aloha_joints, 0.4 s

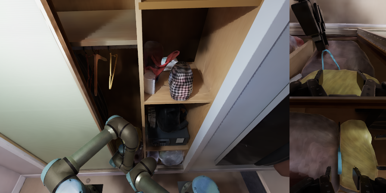R joints 133 41 44 -85 119 -89, 426 107 411, 97 25 0, 0 0 100, 43. L joints 51 9 98 -210 -81 -37, 464 153 502, 27 0 -96, 0 100 0, 66. Camera -122 -42 1962, 69 0 -73, -3 -100 -2
[0.892, 0.154, 1.716, -3.663, -1.407, -0.648, 0.75, 2.316, 0.708, 0.776, -1.481, 2.069, -1.557, 0.49]

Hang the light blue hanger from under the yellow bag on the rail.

[0.915, 0.185, 1.636, -3.624, -1.407, -0.624, 0.79, 2.262, 0.728, 0.681, -1.407, 2.015, -1.558, 0.50]
